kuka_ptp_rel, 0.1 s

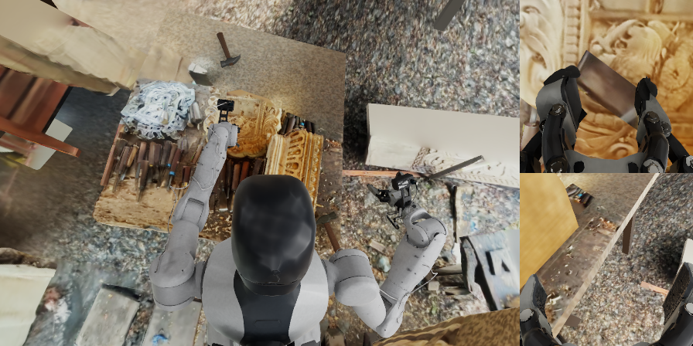R joints -111 -62 147 -117 -17 -43 55, 352 -453 198, 89 36 -28, 36 -93 -4, 120. L joints 34 -88 -64 -64 76 15 -71, 651 137 84, 60 0 -80, -10 -99 -7, 53. Camera -21 9 1240, 36 0 -93, -2 -100 0

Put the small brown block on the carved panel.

L: PTP_REL {A1 0.10, A2 -0.10, A3 0.05, A4 0.20, A5 0.02, A6 0.03, A7 0.25}
L: GRIP(40.0)
